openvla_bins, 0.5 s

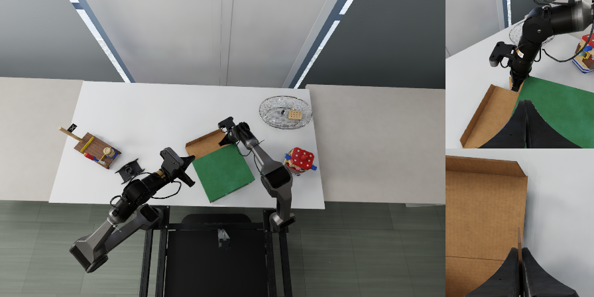R 41 -54 1087, -17 11 98, 84 -51 20, 2. L -117 39 764, 61 -41 68, 70 69 -21, 0. Camera 1108, 3 -32 -95

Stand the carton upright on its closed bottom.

131 103 66 195 101 142 0 128 128 128 128 128 128 0
